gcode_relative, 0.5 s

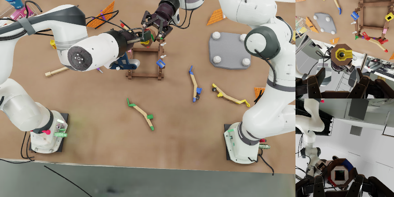R 310 6 439, -91 41 10, -42 -87 -25, 57. L 275 40 492, 70 -41 -59, 17 89 -42, 72. Camera -262 -6 1205, 35 0 -94, 5 -100 2

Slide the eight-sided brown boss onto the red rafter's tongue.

T1 G91 G1 X11.9 Y1.1 Z12.3 A2.1 B0.9 C-1.5 S17.1
T2 G91 G1 X0.0 Y0.0 Z0.0 A0.0 B0.0 C0.0 S71.7
